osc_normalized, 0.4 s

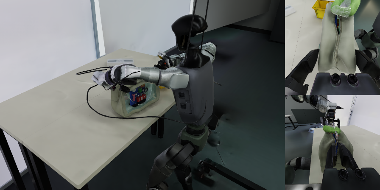R 255 -53 170, 28 95 -14, 96 -28 1, 7. L 297 130 144, -9 -77 -63, -99 12 0, 80. Camera -434 949 760, 51 -69 -52, -80 -60 0

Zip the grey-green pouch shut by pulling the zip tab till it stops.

[-0.012, -0.032, -0.053, 0.109, -0.038, 0.005, 1.00, 0.001, -0.003, 0.002, 0.000, 0.000, 0.000, -0.39]
